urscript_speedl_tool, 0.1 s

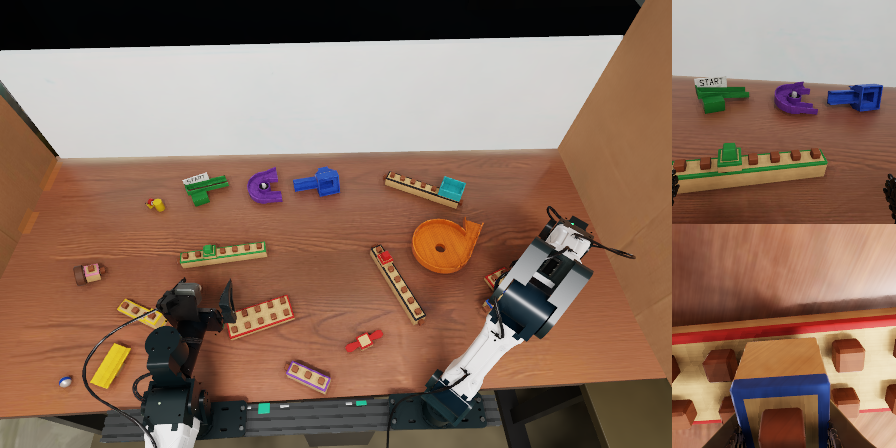R 453 914 424, -2 100 -1, 44 0 -90, 31. L -277 794 379, 9 10 99, 99 -8 -8, 103. Camera 964, 0 83 56, 100 0 0

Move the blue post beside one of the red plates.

speedl(in_tool([0.009, -0.008, 0.042, -0.01, -0.03, 0.00]), a=5) # right
rq_move(255) # right
speedl(in_tool([0.000, 0.000, 0.000, 0.00, 0.00, 0.00]), a=5) # left
rq_move(0) # left
